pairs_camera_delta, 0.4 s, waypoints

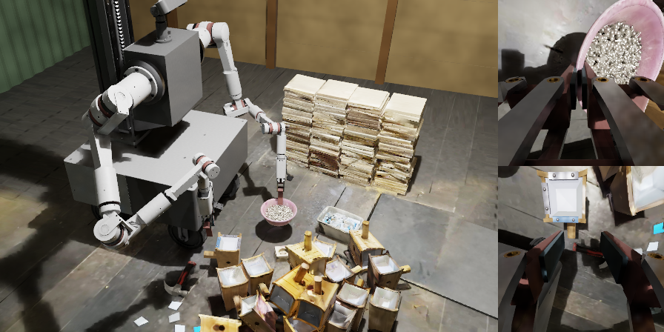R -139 226 1726, 6 77 63, -8 63 -77, 43. L 136 151 2065, 0 98 18, -8 18 -98, 4. Camera 1412, 0 -83 -56

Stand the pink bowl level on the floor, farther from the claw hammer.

R: position x=+4 y=+0 z=-1 rotation rx=+0.1 ry=-0.1 rz=+0.0 grip=+2 | L: position x=-2 y=-4 z=+4 rotation rx=-0.6 ry=-0.8 rz=-0.3 grip=-4
